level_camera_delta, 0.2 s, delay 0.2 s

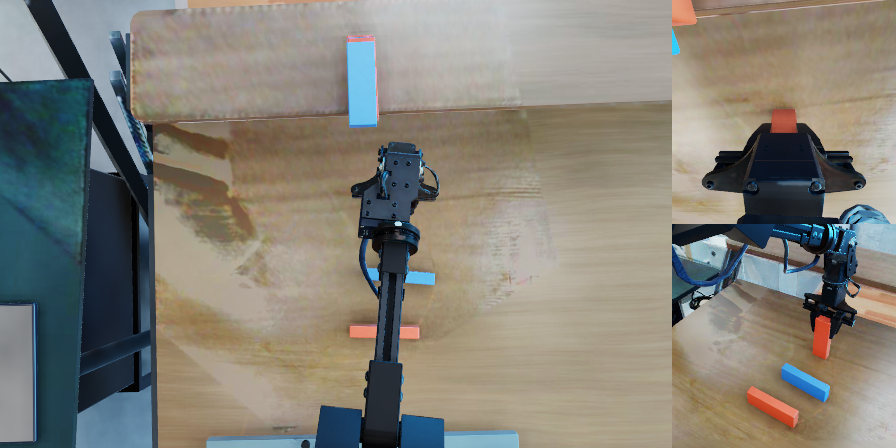R 39 782 67, 0 99 -10, 100 0 -5, 29. Camera 845, -4 100 5, 100 4 0

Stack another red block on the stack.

R497457494525500496489
